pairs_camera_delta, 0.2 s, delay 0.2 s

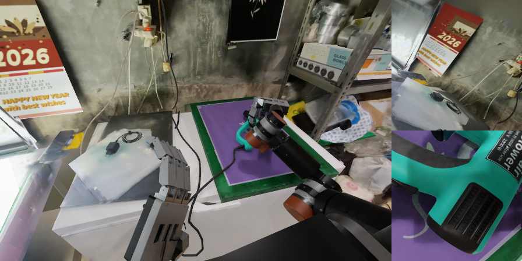R 319 -39 857, -13 85 52, -82 20 -54, 105, tips -101 -44 147, -139 -168 143, -111 -186 140, -84 -204 137. L -127 159 455, -76 -21 61, 11 -97 -20, 139, tips -106 37 147, -154 200 130, -124 217 129, -92 230 129. Base. Head -20 38. Camera 576, 1 -80 -61

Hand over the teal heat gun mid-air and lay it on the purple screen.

R: position x=+0 y=-10 z=-7 rotation rx=+0.1 ry=-0.1 rz=+0.0 grip=+3 thumb thumb_x=+0 thumb_y=+0 thumb_z=+0 index index_x=+0 index_y=+0 index_z=+0 middle middle_x=+0 middle_y=+0 middle_z=+0 ring ring_x=+0 ring_y=+0 ring_z=+0 | L: position x=+0 y=+0 z=+0 rotation rx=+0.1 ry=-0.1 rz=-0.1 grip=+3 thumb thumb_x=+0 thumb_y=+1 thumb_z=+0 index index_x=+0 index_y=-1 index_z=+0 middle middle_x=+1 middle_y=-1 middle_z=+0 ring ring_x=+0 ring_y=+0 ring_z=+0 | base forward=+0 left=+0 turn_left=+0.0 | head pan=+0.1 tilt=+0.0
